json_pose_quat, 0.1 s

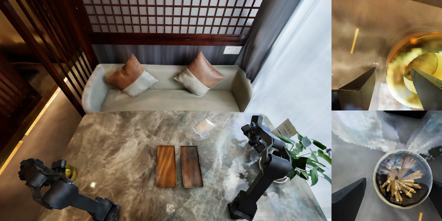R 376 -544 29, 12 -46 -88, -97 -26 0, 74. L 138 598 31, 1 2 -100, 97 25 2, 45. Camera -42 61 877, 63 -2 -78, -1 -100 2
{"right": {"position": [0.376, -0.544, 0.029], "rotation": [0.148, 0.770, -0.590, 0.193], "gripper": 0.074}, "left": {"position": [0.138, 0.598, 0.031], "rotation": [0.001, -0.614, -0.789, -0.011], "gripper": 0.045}}

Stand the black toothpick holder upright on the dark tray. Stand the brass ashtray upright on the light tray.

{"right": {"position": [0.377, -0.546, 0.027], "rotation": [0.149, 0.769, -0.590, 0.195]}, "left": {"position": [0.138, 0.598, 0.028], "rotation": [0.001, -0.614, -0.790, -0.009], "gripper": 0.046}}
